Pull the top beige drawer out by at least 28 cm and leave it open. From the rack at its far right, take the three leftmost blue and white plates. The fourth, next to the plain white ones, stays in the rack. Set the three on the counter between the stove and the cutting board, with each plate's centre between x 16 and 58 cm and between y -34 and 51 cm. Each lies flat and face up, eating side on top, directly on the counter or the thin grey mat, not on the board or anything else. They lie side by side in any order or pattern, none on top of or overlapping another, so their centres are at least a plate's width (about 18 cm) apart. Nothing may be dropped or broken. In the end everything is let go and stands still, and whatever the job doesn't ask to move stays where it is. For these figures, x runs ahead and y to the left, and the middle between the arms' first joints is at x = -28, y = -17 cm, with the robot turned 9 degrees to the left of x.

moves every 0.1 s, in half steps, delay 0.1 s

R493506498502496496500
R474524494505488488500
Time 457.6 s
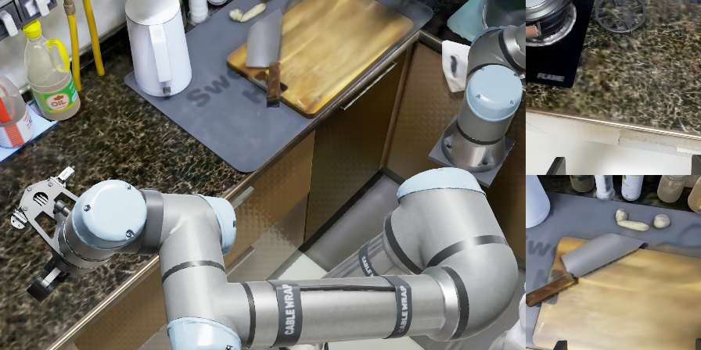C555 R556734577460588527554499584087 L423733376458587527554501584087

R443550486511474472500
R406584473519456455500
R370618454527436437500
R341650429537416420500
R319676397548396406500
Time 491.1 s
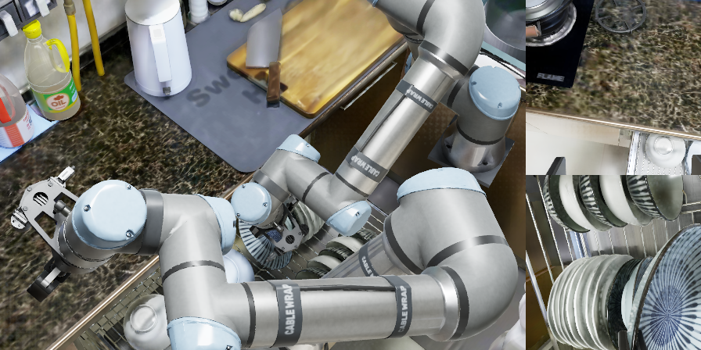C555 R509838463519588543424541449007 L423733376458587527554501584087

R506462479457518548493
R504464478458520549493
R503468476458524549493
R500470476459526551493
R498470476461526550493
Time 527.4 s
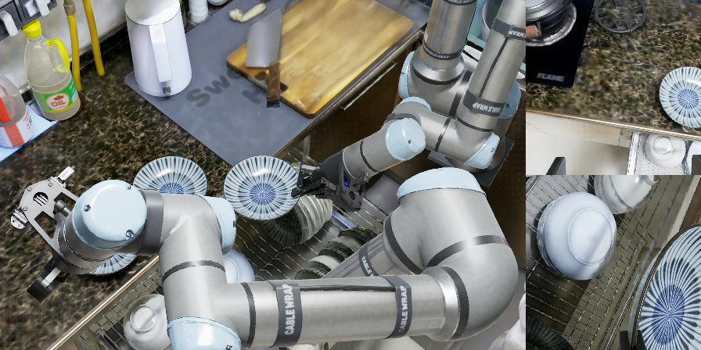C555 R515818466433574509427433510006 L423733376458587527554501584087

R494500511
R479506537499502498494
R458514576499502496494
R436522622499502493494
R420524664498502494494
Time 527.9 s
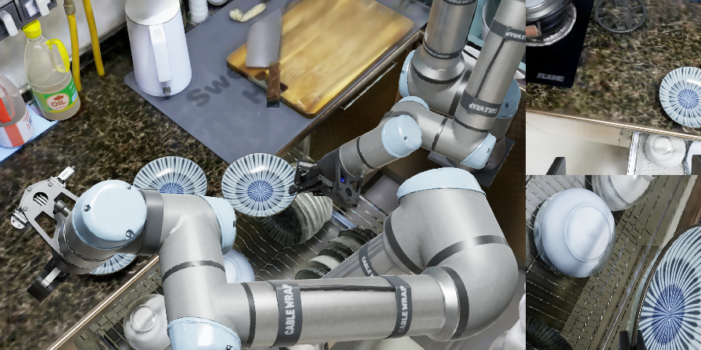C555 R513819469434574509426433510006 L423733376458587527554501584087

R415522698
R417518719498500501494
R431510723500498506494
R447504705502498509494
R464500663502498509494
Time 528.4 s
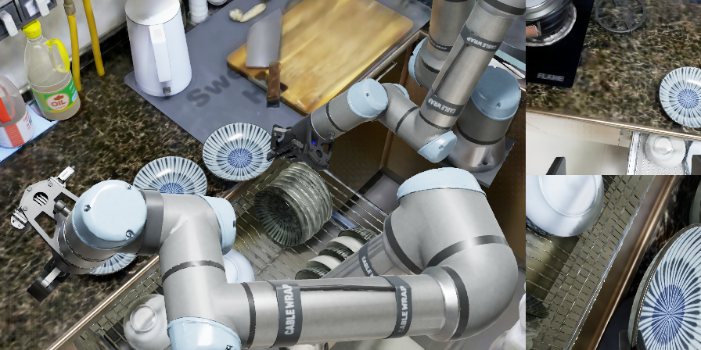C555 R501822498435576509425435511006 L423733376458587527554501584087

R479498611504498507494
R489498567
R496498535
R499498517
R499498508
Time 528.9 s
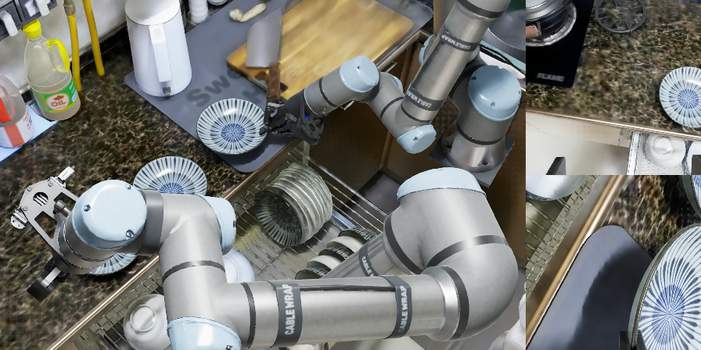C555 R497822514433573509427432509006 L423733376458587527554501584087

R501498504
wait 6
R498506501
R500516500
R500524500
R503534500
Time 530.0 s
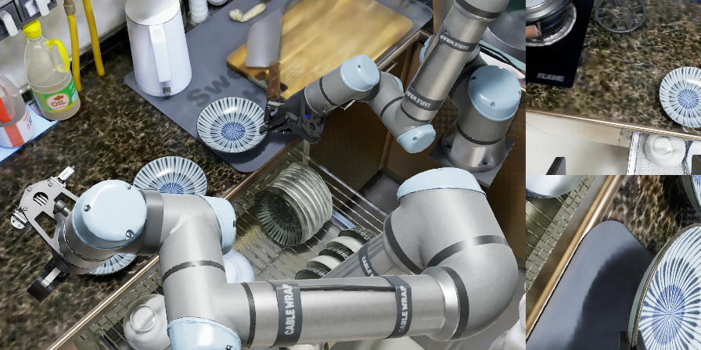C555 R497823515432573509428432509006 L423733376458587527554501584087

R503534500
R502534499
R502530499
R502526499
R500520500
